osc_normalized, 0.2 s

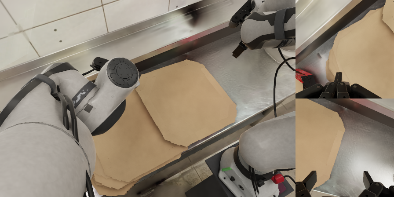R 369 -537 298, 20 -9 -97, 32 -93 16, 88. L 398 64 304, 40 18 -90, -50 -78 -37, 0. Camera 6 75 988, 42 -22 -88, -45 -89 0

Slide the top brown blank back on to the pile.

[0.010, -0.005, -0.066, -0.015, 0.026, 0.027, -1.00, -0.012, -0.101, -0.077, 0.031, 0.016, -0.040, 1.00]
